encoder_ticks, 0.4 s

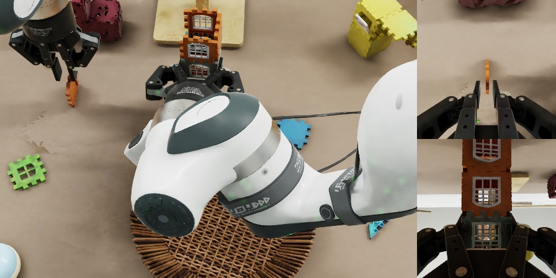R joints 6 25 45 -118 -107 120 -54, 567 35 112, 91 -7 -41, 7 100 0, 54. L joints -3 12 -13 -115 3 126 -14, 572 252 74, -1 0 -100, -3 -100 0, 22. Camera -7 2 867, 50 2 -86, 4 -100 0
2112,2334,2557,706,828,3409,1432,54,2012,2188,1897,738,2086,3480,1884,22

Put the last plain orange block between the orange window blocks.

2112,2334,2557,706,828,3409,1432,15,2011,2206,1899,732,2092,3505,1879,22
